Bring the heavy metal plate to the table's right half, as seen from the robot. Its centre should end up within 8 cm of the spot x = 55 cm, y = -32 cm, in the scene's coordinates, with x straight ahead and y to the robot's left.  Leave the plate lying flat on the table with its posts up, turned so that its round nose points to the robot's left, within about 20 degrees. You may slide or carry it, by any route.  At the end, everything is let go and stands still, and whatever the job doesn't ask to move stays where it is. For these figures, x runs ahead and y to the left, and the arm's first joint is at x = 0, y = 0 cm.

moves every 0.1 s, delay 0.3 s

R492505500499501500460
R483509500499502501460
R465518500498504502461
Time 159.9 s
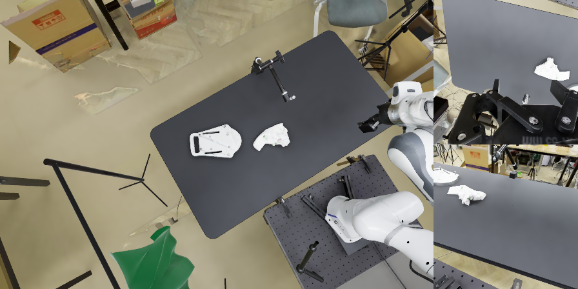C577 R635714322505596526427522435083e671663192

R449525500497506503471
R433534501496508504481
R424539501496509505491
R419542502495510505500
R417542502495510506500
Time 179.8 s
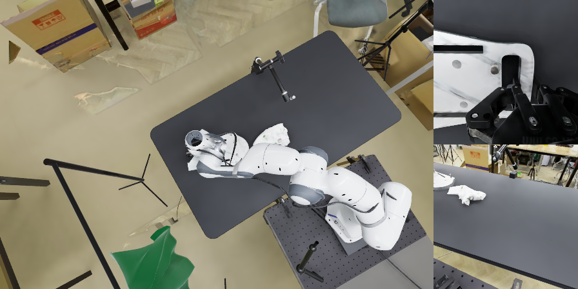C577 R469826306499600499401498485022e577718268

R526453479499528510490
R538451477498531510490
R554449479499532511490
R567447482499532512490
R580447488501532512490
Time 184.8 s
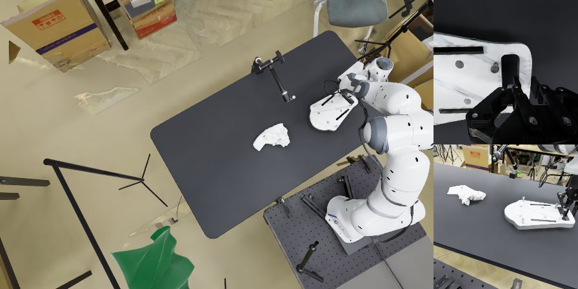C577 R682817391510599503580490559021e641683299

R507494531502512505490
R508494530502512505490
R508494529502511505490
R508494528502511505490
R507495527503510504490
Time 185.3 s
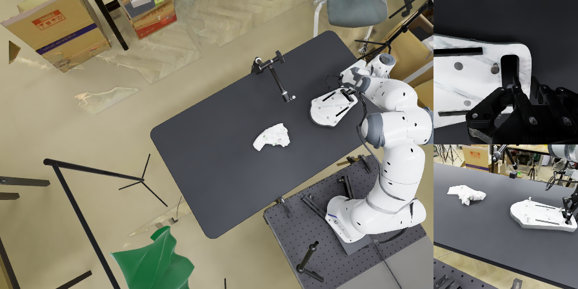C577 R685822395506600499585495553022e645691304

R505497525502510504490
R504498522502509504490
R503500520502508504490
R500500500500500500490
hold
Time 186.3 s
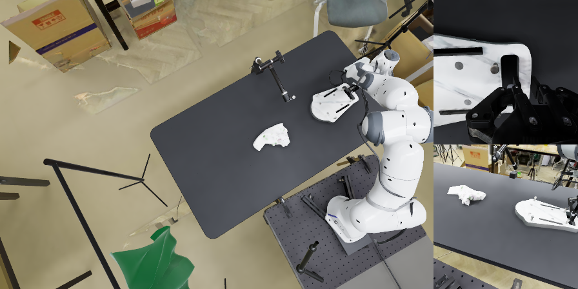C577 R688823398503600498588498548021e648695306

R500499500500500500513
R500496502
R500495502
R500495502
R500495502
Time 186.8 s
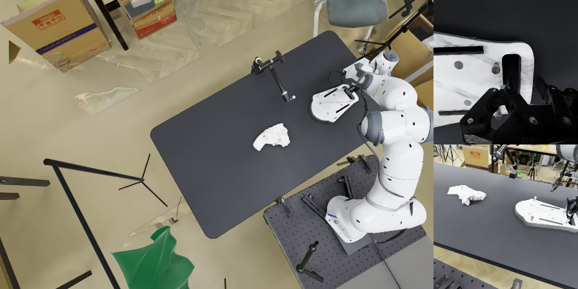C577 R688824398503600497587499549041e648695306

R500495502
R500495502
R500495502
R500495502
R500478502
R500460501
R500438500500501500540
R499423496499501500540
R498418493498501500539
R496419489498502501529
R496445487498502501520
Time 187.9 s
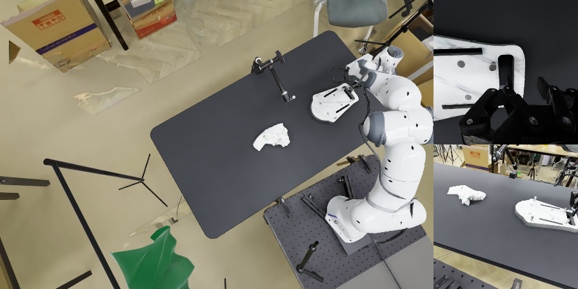C577 R689812401504600500587497549054e647690303

R496470486497503501511
R498491486497503500500
R499501487497503499500
R499503489497502499500
R499500491497502499500
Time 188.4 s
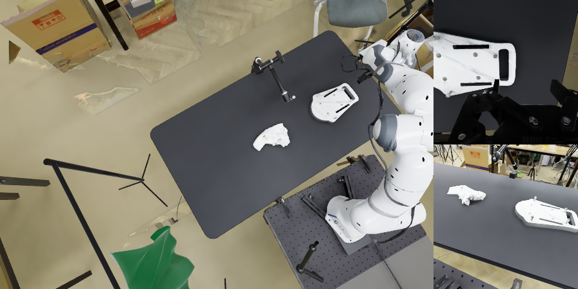C577 R688791401502600501587498550083e647680297

R499499493498502499500
R500498494498502499500
R500498494498503499500
R500498494498503499500
R500498494498503499500
R500498494498502499500
R500498494498502499500
R499498494
R499499494
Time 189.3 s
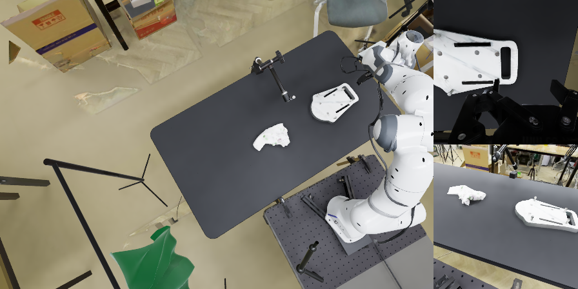C577 R688792400503600499587498550083e647680297

R499499494
R500499494
R500498494
R500498494
R499498495
R499498496
R499498496
R499498497
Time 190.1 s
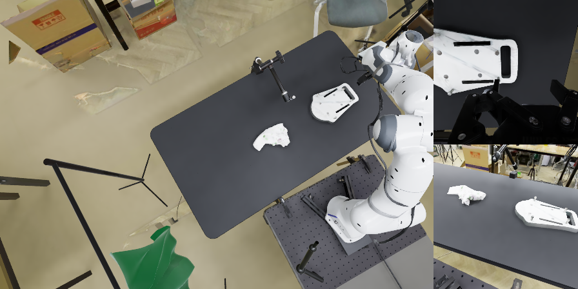C577 R688792399503600499587498549083e647680297

R499499497
R499499497
R499499497
R499498497
R500498498
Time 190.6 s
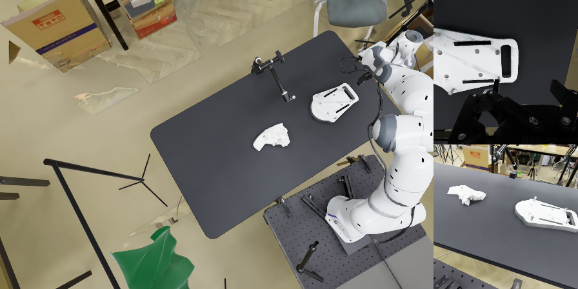C577 R688792399503600498587498549083e646680297

R499498498
R499498498
R499498498
R499498498
R500498498
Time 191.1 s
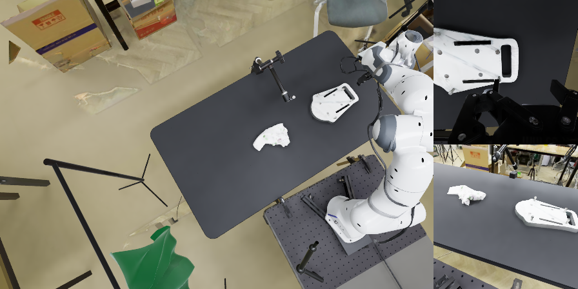C577 R688792399504600498587498549083e646680297

R500498498
R500499499
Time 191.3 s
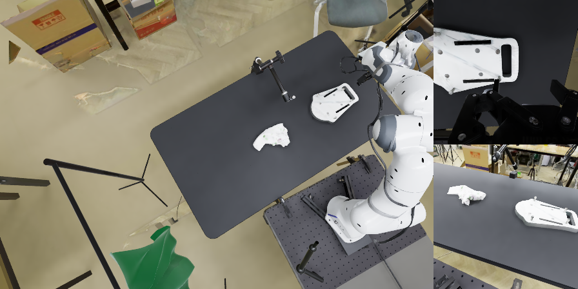C577 R688792399504600498587498549083e646680297

done
